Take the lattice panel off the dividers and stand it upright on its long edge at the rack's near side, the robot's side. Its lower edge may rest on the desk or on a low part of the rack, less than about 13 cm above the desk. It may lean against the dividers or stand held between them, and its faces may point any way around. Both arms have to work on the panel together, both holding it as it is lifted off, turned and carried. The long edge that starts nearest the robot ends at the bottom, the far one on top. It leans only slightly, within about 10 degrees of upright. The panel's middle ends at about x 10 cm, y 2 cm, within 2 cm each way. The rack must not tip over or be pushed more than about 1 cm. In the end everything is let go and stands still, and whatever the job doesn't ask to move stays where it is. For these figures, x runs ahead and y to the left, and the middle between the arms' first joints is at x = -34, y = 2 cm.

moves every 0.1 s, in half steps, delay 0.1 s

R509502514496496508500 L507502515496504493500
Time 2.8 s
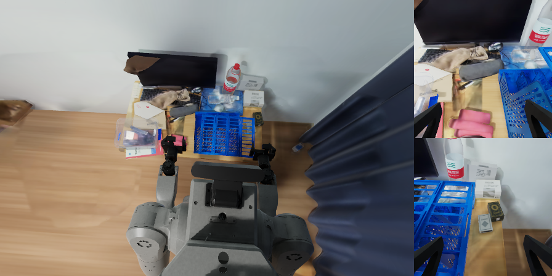C570 R580787351504537593600499496089e567775193 L458789361506536593600499494089e455776202

R520500529494494514500 L519504526491508486500
R529496539492490521490 L520500536487514479489
R525494540491486526490 L519500534483516474490
R520500538488486529486 L517502532481518473486
R520502536488486529492 L519506532481518473492e471518562
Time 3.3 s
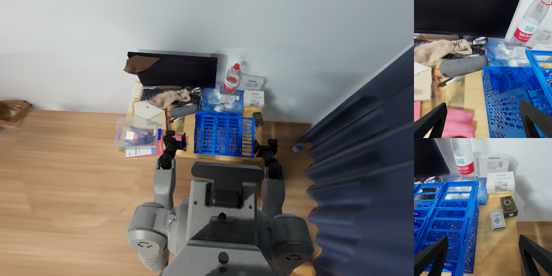C570 R583789357488544589598519504076e572779202 L463790367522544587597481485076e454780212

R518502538489486531487 L521506533483518472486e467516563
R520504538488486529491 L517506532483518474491
R520504538488486529487e559508561 L517508532481516474487
R517504539488486529492e569504558 L521508533481518473492
R520506538488486527489 L523508533482518470489e460506565
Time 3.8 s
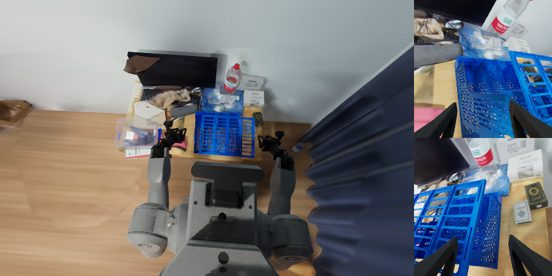C570 R584791364463547580587548513054e580782216 L468792374547549574585453476053e447783227

R520506538488486529493 L520510531481518473493e426498563
R517504539489486531493e580490554 L514514529480518477493
R514508538486486530500e615474543 L514514529482518476500
R520510536486484530500e634464546 L514514529481518474500
R529514537484484530500e630458553 L511516528479518475500e398468570
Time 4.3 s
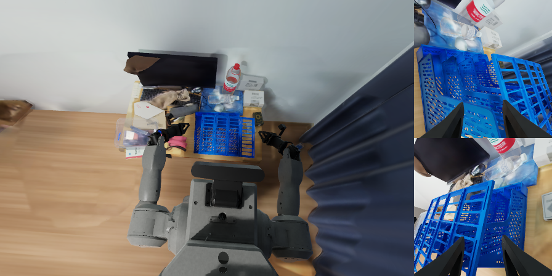C570 R583794371440542568568571517041e597780228 L474793382571542557564428474041e431782243

R527510540483484533500e624452561 L511514528479518475500e403464573
R523508541483484533500e614450567 L507512529481518474500e415462577
R523506539486484534500e604446570 L506512532482518476500
R525504540487486531500e593444573 L508508531482516476500
R525502538486488528500 L513506527481516474500e443454583
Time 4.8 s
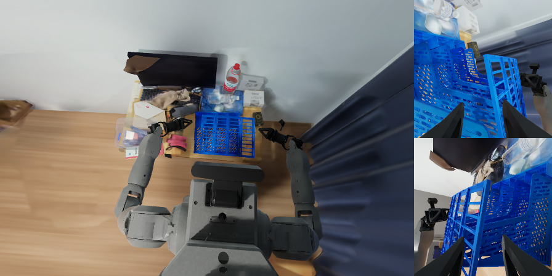C570 R583798376420529552541590513041e620771241 L480796387588531537540410480041e412774261

R525498538488488527500 L514508523483518474500e444448587
R518492536490488528500e566440582 L502508527484516476500
R513496534488488527500e559436586 L498502534481514474500
R520492536490488528500e550436591 L507500529481516474500e471440600
R521488540490490528500e541436596 L511500522484516476500e475436600
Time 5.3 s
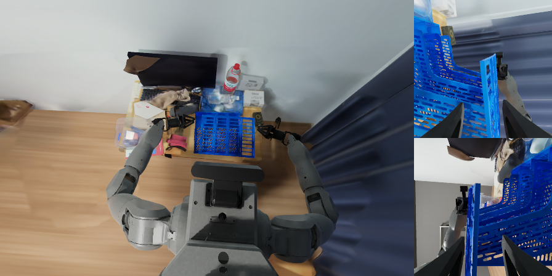C570 R581801380409514539517598505041e633761256 L485799391597513521516402490041e404765278

R520486536493492523500e534440586 L505496523487514479500e484444589
R515486535497494516500e524452570 L502498525491508486500e489454571
R515486533499498509500e517462553 L501496523495504491500e494464552
R515482533e513470540 L505494522
R509480529504502501500 L509494516499500498500
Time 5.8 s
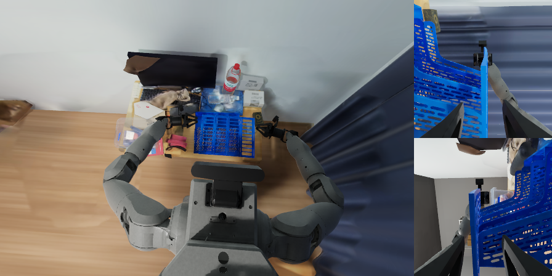C570 R580802384405502532501600497041e638752270 L489799393600501510502400499041e401755294

R505484522503502503500 L513500507
R504494511 L512506498e495484518
R502496508e506488513 L510506493e493484517
R500494506e507486510
R505492509 L491488511
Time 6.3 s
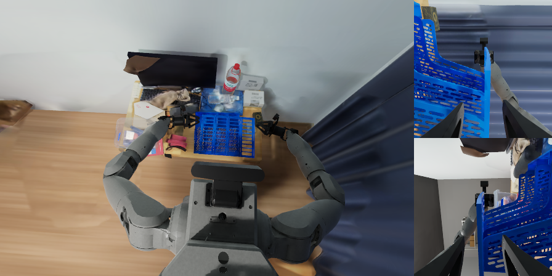C570 R580802385405500532499600497041e639750273 L492800393600501509501400501041e401753297

R513482515 L495496504
R512486511 L501504497
R509494508 L501506496
R509494508 L502506493
R506494506 L500506494
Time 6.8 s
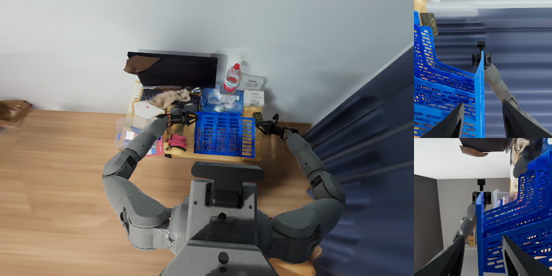C570 R581801386405500532499600498041e639749274 L490798395599500510501400499041e401752298

R506492506 L503506495
R506492506 L503506495
R506494505 L503506495
R506496505 L503506495
R506496505 L502506493
R504496505 L502506493
R503496503 L503508495
R503496503 L503506495
R503498503 L503506495
R505498503 L502506493
R503498503 L502506493
R503498503 L503506495
R503496503 L503506495
R503498503 L503506495
R503498501 L502506493
R503498501 L503506495
R490498507 L518506496
R481498512 L531506499
R481496512 L531504499
R478494511502500499494e504484520 L529502497499502498493e503484524
R480496509502500499494e509478522 L523502499499502498493e498478528
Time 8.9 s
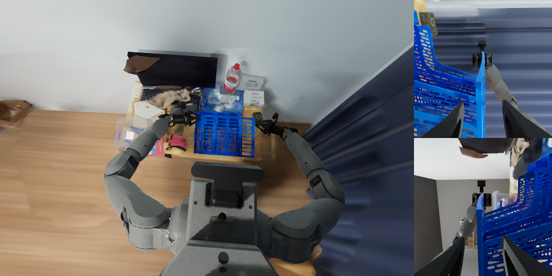C570 R579801388406500533499600498040e639749275 L494799395599500510500400500039e402753299

R483492512 L514498506
R495484518 L507488517
R494488514 L514496506
R492498507e507484515 L516504497e497484518
R491500505e509480516 L517508495e496480520
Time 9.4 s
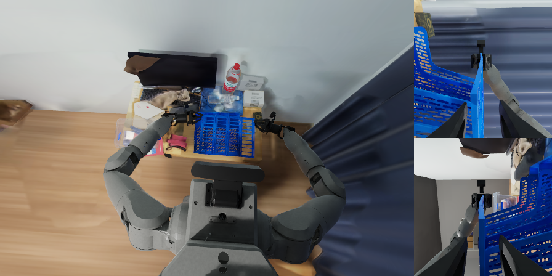C570 R575800389406500533500600499035e639747278 L498798396599499510499400500034e403750303

R494494508 L511500501
R502482514503502501465 L502486512504498499466
R503490510503502501465 L499494504502500499466
R501496502500500500481 L501504496500500500481
R500502500499500498494 L500506494500500500494
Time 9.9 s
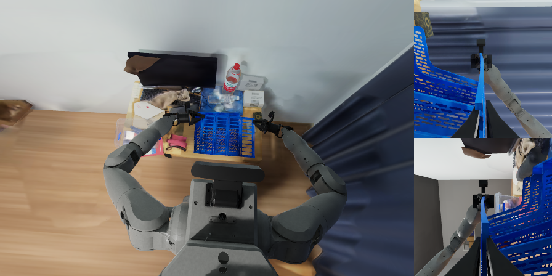C570 R573799390406499533498600499007e640745280 L500798397600500510500400499006e403748306

R500502500499500498494 L500506494500500500494
R503502501499500498494 L501504496500500500494
L501504496
L501506496
L501506496
L501506496
L501504496
L503504495
L502504493
L502504493
L501504496
L501504496
L501504496
L500504494
L501504496
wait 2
L501502496
L501502496
hold
R498488494 L498488492
R496474489 L496474489
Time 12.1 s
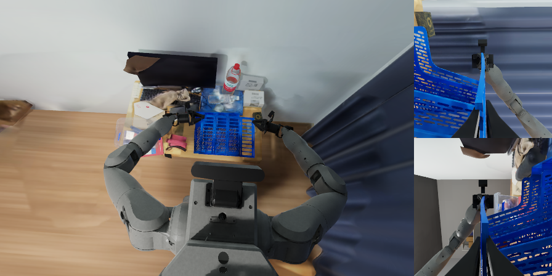C570 R573799390406500533500600499006e641744280 L500798396600501510501400500006e402747305

R491452471511500501494 L490454470511502501494
R489436459521500502494 L488438456521504500494e439460480
R487444454532498500494e540466468 L484446450529506499494e443460480
R486456456536498501494e530472476 L483456453535506499494
R489464457538498501494 L485466454538506501494
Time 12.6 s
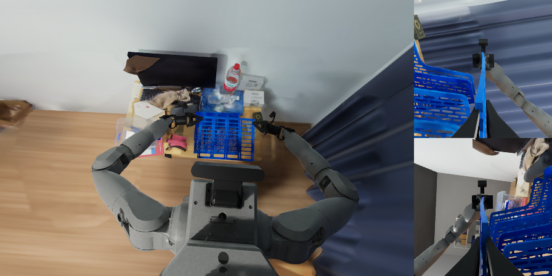C570 R570789383406496533501599516006e648739273 L497788388600498509500401483006e391741301

R489462459537498499494 L487468452537506499494
R486472456537498499494 L484476449536506501494
R484480450536496501495 L482486445537506503494
R484488450536496501495 L482492445537506503494
R484490450535496499495 L482496445537506503494
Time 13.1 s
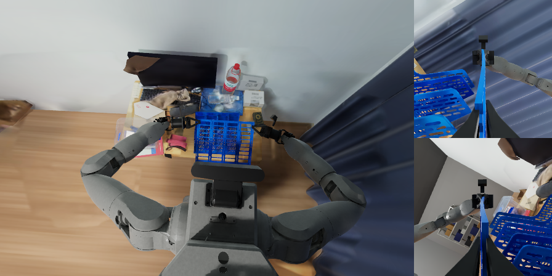C570 R567781373405486529503587549006e652736268 L494779378600495504498414450006e383736295

R484492450537498499495 L482500449537506503494
R485496452537498499495e498514473 L482502449537506505494
R483504453536496501495e493520477 L482510451535504506494e478496465
R482512451536496501494 L482516451535504506494e480498462
R479520454536496501494 L480528450535502506494
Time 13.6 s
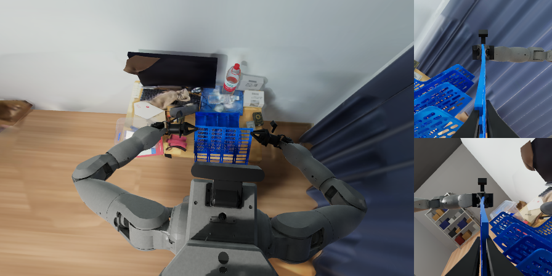C570 R564780363405479522504565576006e652738263 L491778367600496499497436423006e377733289

R480520458535496499494 L479528452535502506494
R482522462536496501494 L480530458536502507494
R485526465536496501494 L482534464536500507494
R486532469536496501494 L484540469538500507494
R485538471536498501494 L485544471537500505494
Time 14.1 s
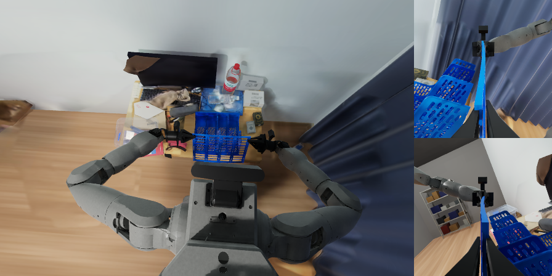C570 R561785354404474513504535594006e649743262 L487783357600500497497466406006e374732283

R484548476536498501494e463546495 L485554480537500503494
R485554480535498499494e455552497 L484560484534498502494
R487540485519498500494 L489544491520498502494
R491536490507498502494 L494542495505498503494e512522490
R494534495 L499540503503498503494e517528493
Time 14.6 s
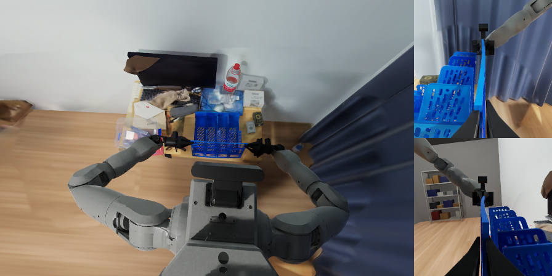C570 R558796350404472506503509600006e642751261 L484793352600501497497492400006e375735280

R496534499 L497542505
R492528496503498501494 L496536501503498501494
R492520496 L495530504
R495516497 L495524504
R496514499e478522497 L497522505
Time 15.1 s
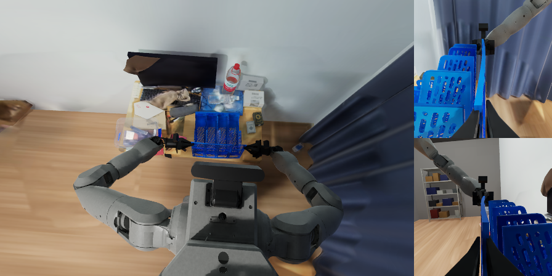C570 R558803350404472505504507600006e638755262 L484800352600502497497494400006e378740280

R496514499e477522495 L499522504
R495516497 L497524503
R493514498 L497522503
R495508497 L497516505
R495502497 L499510503
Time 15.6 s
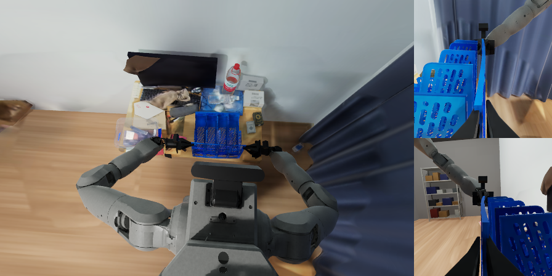C570 R558806351404472505504507600006e634758262 L484803353600502497497494400006e379741280

R495498497 L499508503
R497498497 L499506503
R497498497 L499506503
L498506501
L498508501
L499506503
L499506503
L499506503
L499506503
L499506503
L498506501
L498506501
L499504503
L499504503
L499504503
L497504503
L499504503
L499504503
L499504503
L499504503
L497504503
L498504501
L498504501
R499504504 L499504503
R499508509498498501494 L499504504498498501494
R501508508 L499504504
